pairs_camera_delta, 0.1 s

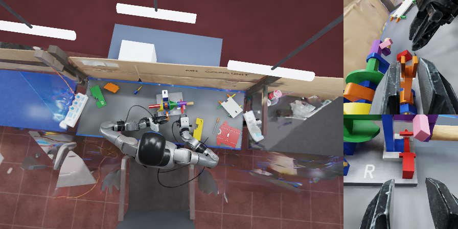R 75 13 1232, -8 -77 63, 99 -10 0, 29. L -33 29 1179, 95 -19 23, 6 89 46, 16. Camera 1270, 0 -15 -99

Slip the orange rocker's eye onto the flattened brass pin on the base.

R: rotation rx=-0.1 ry=+0.0 rz=+0.0 grip=+1 | L: position x=-2 y=-4 z=+6 rotation rx=+0.1 ry=-0.8 rz=-0.8 grip=-16
